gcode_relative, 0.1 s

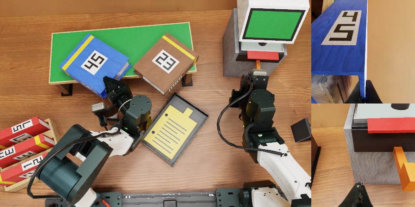R 355 -248 162, 91 -8 -40, -8 -100 0, 0. L 367 179 176, 81 59 -6, 3 6 100, 3. Camera 16 22 931, 34 1 -94, -3 -100 -2

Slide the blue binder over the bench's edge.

T2 G91 G1 X0.2 Y0.3 Z0.1 A0.0 B0.0 C0.0 S0.0
